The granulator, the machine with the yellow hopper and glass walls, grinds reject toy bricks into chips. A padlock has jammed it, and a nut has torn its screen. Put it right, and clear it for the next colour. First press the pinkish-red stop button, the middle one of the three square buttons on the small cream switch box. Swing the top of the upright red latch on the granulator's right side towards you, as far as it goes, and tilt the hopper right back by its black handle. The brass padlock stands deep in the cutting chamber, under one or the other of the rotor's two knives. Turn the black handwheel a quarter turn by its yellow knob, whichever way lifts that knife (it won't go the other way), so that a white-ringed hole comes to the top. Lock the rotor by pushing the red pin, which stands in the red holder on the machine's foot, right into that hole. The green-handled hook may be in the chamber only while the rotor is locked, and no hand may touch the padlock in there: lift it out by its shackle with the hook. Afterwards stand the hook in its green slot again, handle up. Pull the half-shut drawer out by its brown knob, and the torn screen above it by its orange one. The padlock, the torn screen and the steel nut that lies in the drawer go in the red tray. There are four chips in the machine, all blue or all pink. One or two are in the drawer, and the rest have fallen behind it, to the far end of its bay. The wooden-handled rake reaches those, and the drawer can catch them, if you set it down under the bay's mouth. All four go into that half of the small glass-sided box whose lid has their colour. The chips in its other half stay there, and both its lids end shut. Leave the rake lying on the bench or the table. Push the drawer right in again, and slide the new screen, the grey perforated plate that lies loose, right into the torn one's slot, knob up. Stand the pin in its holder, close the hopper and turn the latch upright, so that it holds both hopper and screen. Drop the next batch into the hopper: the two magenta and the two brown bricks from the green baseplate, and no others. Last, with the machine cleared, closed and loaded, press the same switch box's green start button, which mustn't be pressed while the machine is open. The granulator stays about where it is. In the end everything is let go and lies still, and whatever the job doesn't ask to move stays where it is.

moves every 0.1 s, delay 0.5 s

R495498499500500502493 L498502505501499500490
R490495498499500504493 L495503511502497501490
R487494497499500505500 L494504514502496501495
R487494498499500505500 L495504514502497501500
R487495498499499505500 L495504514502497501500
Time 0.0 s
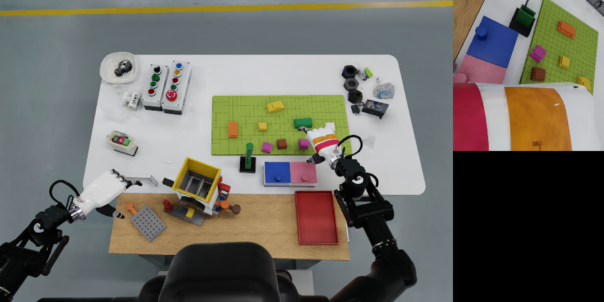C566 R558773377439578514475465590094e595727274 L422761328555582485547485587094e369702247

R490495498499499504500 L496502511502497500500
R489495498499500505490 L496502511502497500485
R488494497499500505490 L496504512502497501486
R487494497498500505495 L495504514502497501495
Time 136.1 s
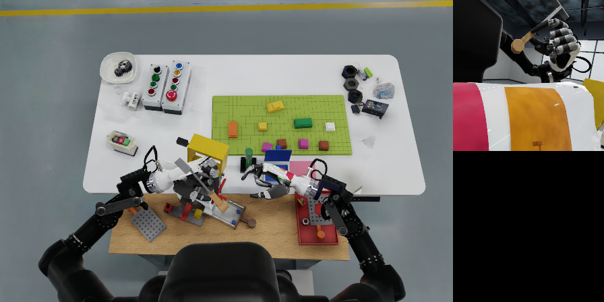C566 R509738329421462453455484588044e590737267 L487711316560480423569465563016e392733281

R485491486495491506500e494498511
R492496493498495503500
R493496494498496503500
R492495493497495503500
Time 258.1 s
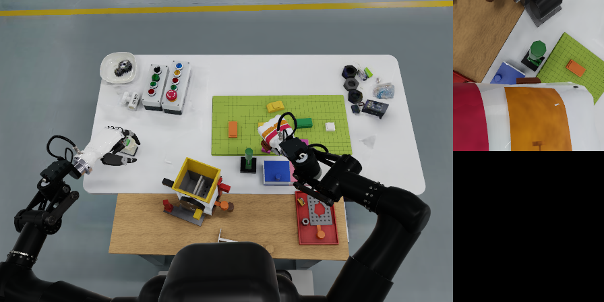C566 R524749367472596493446490583030e581673296 L427745360583555492514494599045e374714266

R475487487501492502490
R468483483501490503490e496499502
R480489490501494502490e498501502
R480493490500494502490
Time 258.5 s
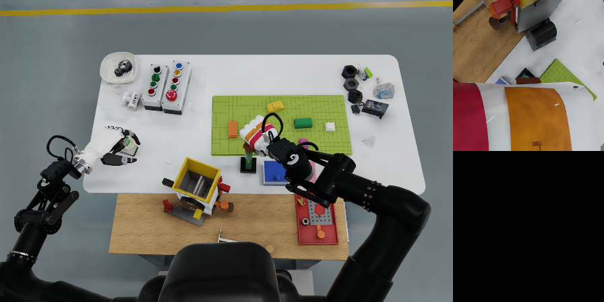C566 R511741362470595491435487575030e579669296 L427745360583555492514494599045e374714266

R474493486500492502490
R466489482501490503490
R479492489501494502490
R479496488500494502490
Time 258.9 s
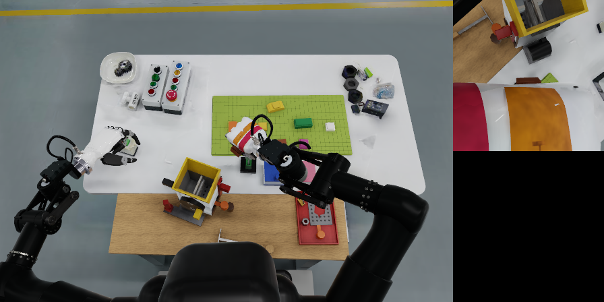C566 R502736357469594488429485568030e578668296 L427745360583555492514494599045e374714266

R473496485500493502490
R465495481500491503490
R478496489500494502490
R479499489500494502490
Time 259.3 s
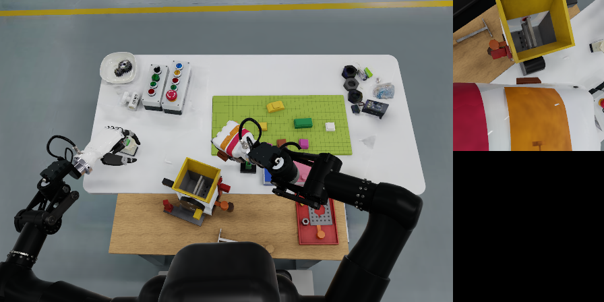C566 R493733352467593485423482561030e575668298 L427745360583555492514494599045e374714266

R477500487500494502490
R474501484500493502490
R479500488500494502490e491508506
R487500493500496501490e496507504
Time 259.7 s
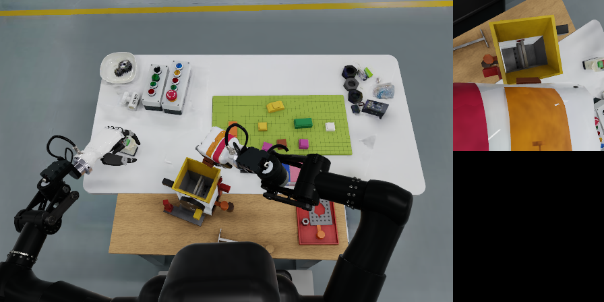C566 R483732347466592482418480553031e571668299 L427745360583555492514494599045e374714266

R492505496
R494508497500498500490
R494509496
R495508497
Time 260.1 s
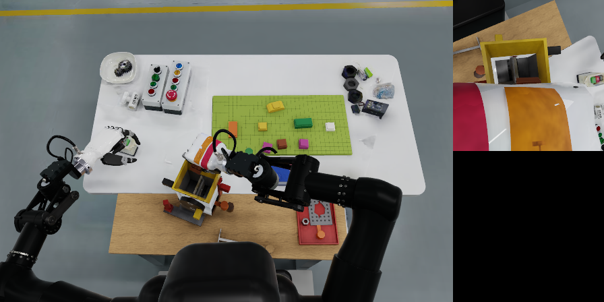C566 R474732342465592479414478546031e567669301 L427745360583555492514494599045e374714266

R496507497500499501490
R496506497
R496507497
R496506497500498500490
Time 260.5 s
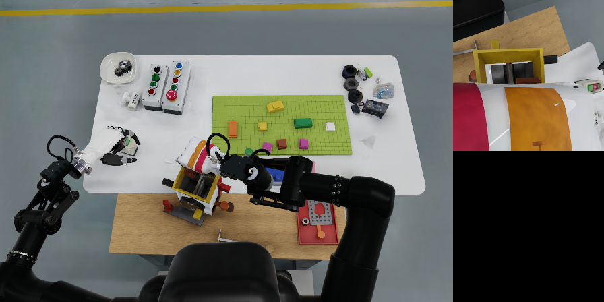C566 R470734340466591478413478543031e565671303 L427745360583555492514494599045e374714266

R497504498
R499502500
hold
hold
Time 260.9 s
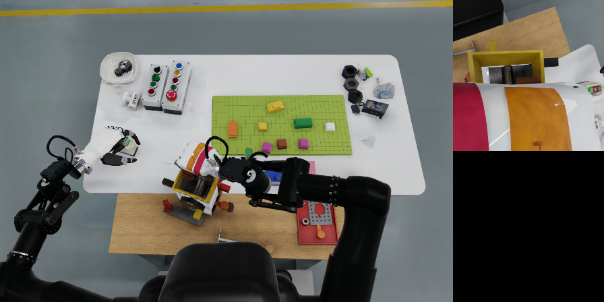C566 R469736339465591478413477542031e564673304 L427745360583555492514494599045e374714266

hold
hold
R499500500500500500528
R499500500500500500528
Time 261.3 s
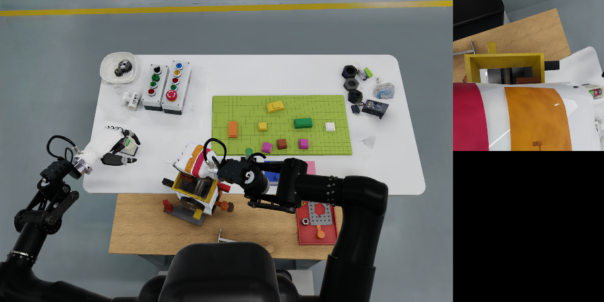C566 R468738339465591477412477541031e564673304 L427745360583555492514494599045e374714266

R500500500500500500517
R500500500500500500505
hold
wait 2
R507492510500501500500
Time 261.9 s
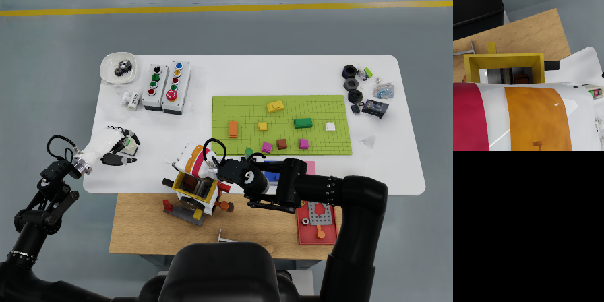C566 R468738339465591477412477541047e564674304 L427745360583555492514494599045e374714266

R513484520
R522483525499506499500
R527488523498509498500
R528491521497509498500
R530495520498510498500
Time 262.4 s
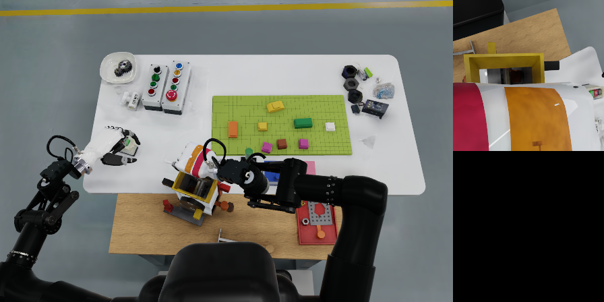C566 R468737339466591477412477541048e564673304 L427745360583555492514494599045e374714266

R532499520498511497500
R532502518498511497500
R531505519498511498500
R531509519499511498500
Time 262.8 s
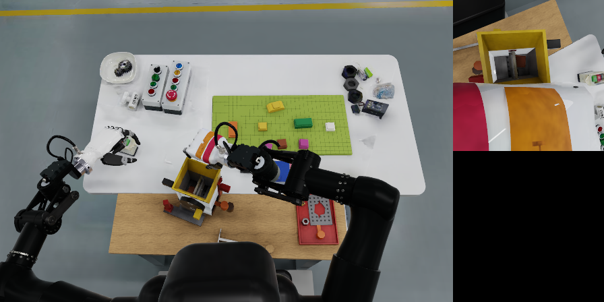C566 R477733347465591477415480548048e568671302 L427745360583555492514494599045e374714266

R532513518499511498500e513510498
R530515517499511499500e512512499
R529517517499511499500
R528518516499510499500
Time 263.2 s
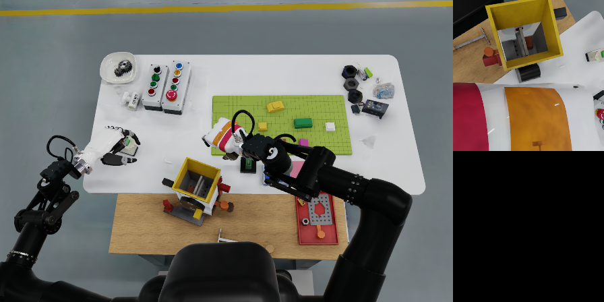C566 R489733354465592479422484561048e573670300 L427745360583555492514494599045e374714266

R528520516500510499500
R528521516500510499500
R528522514500510499500
R528522514500510499500
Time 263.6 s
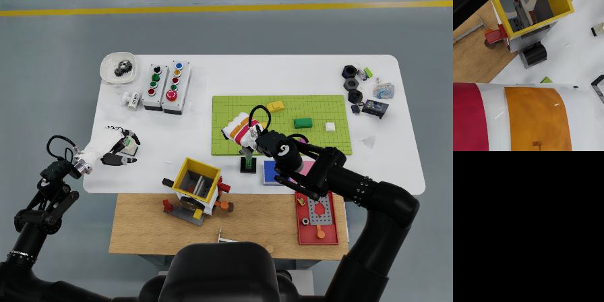C566 R501738362465592484432487572048e577673299 L427745360583555492514494599045e374714266

R528523514499510499500
R528522514499510500500
R527523513500510500500
R527524513500510500500
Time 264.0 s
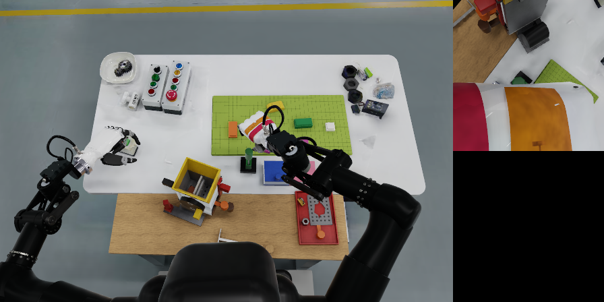C566 R512745368464593489443487581048e579677299 L427745360583555492514494599045e374714266

R526524513499509500500
R526523512499509500500
R526523511499510500500
R527524511499510500500e501520501
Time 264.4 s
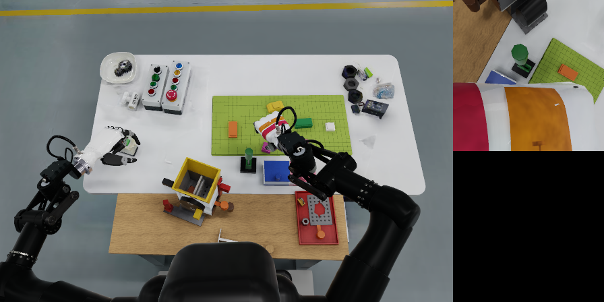C566 R523754373463593494455488588048e581681299 L427745360583555492514494599045e374714266

R526525511499510500500e500521501
R526526510499511500500
R525525510499511500500
R526524509500510500500
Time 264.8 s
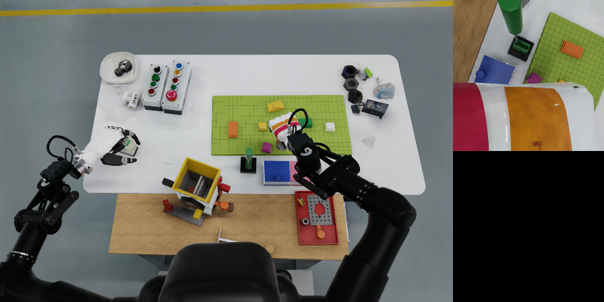C566 R534763379462593499467488594048e582687300 L427745360583555492514494599045e374714266

R526524508500510500500
R524524507500510500500
R515516504500506500500
R511513502500505499500
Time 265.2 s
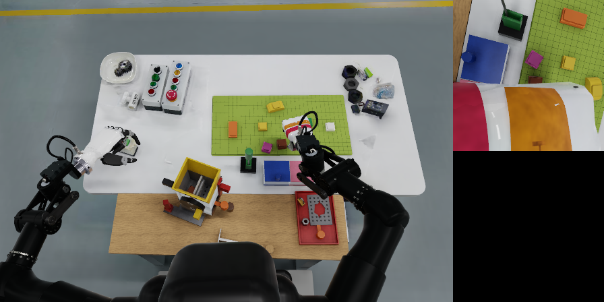C566 R545772383463593503481489598048e581694300 L427745360583555492514494599045e374714266

R512512503500505499500
R511512502500505500500
R509510502501504500500
R507508502501503500500
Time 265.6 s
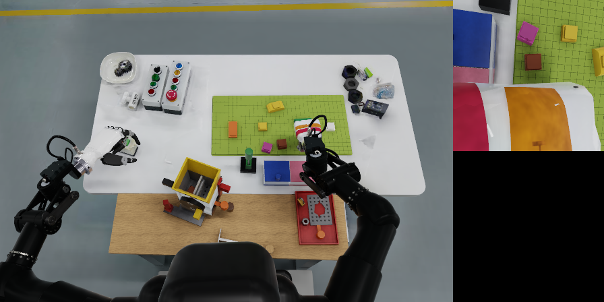C566 R555781386464593509495488599048e580701301 L427745360583555492514494599045e374714266

R506506501500502500500
R505505501500502500500
R504505501500502500500
R503505501500502500500
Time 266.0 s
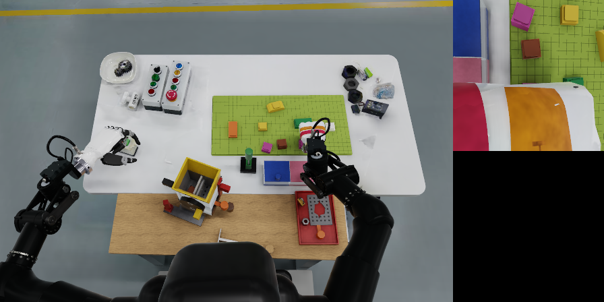C566 R560785388466593512501488599048e578704301 L427745360583555492514494599045e374714266

R504505501500502500500
R502504501
hold
hold
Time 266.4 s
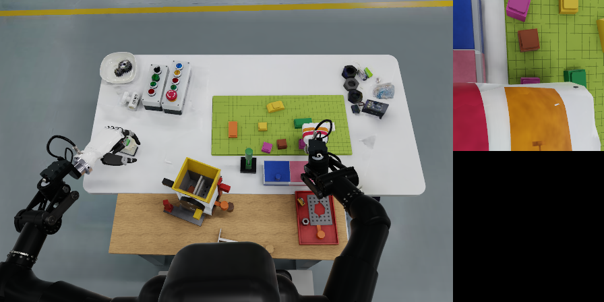C566 R562788388466593513504487599048e577706301 L427745360583555492514494599045e374714266

hold
hold
R498505502
R498510504500501500500
